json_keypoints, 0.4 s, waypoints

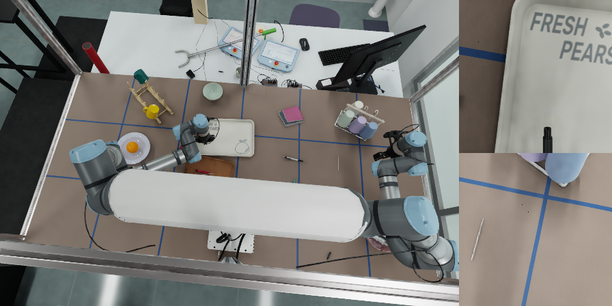R 413 -815 236, 4 -5 -100, 19 -98 5, 87. L 498 209 58, 0 0 -100, 18 -98 0, 9. Camera -146 8 1650, 35 2 -94, 8 -100 1
{"right": {"points": [408.6, -809.1, 355.7, 402.6, -762.2, 233.0, 423.4, -867.5, 238.8]}, "left": {"points": [498.2, 209.4, 177.9, 500.4, 194.9, 57.9, 495.3, 223.3, 57.8]}}

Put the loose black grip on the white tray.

{"left": {"points": [517.2, 217.6, 170.4, 517.4, 207.3, 50.4, 516.1, 227.5, 50.4]}}
